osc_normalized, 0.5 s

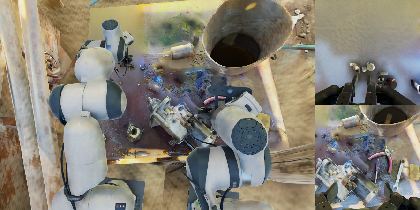R 343 -151 388, 44 1 -90, 1 -100 0, 89. L 693 302 17, 1 2 -100, 3 -100 -2, 21. Camera 94 3 1139, 32 6 -95, 11 -99 -3

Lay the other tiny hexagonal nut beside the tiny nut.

[0.000, 0.000, 0.000, 0.000, 0.000, 0.000, -0.99, 0.071, 0.000, -0.001, 0.006, -0.006, 0.001, 0.54]
